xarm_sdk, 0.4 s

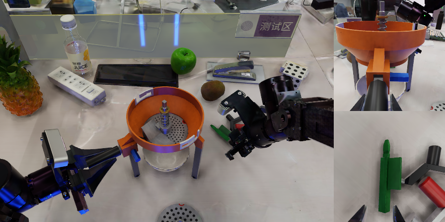R 460 -199 34, 39 32 -86, 63 -78 0, 25. L 362 86 126, 47 -88 4, -88 -47 -1, 20. Camera 71 -26 604, 65 -1 -76, -1 -100 0
right.set_servo_cartesian([459.7, -199.0, 34.0, -179.8, -30.4, 38.8])
right.set_gripper_position(238)
left.set_servo_cartesian([362.3, 85.7, 126.4, -11.4, -87.9, 129.3])
left.set_gripper_position(198)

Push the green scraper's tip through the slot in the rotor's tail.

right.set_servo_cartesian([464.9, -198.2, 10.7, -180.2, -30.0, 38.5])
right.set_gripper_position(236)
left.set_servo_cartesian([362.2, 85.7, 126.4, -11.8, -87.9, 129.6])
left.set_gripper_position(0)
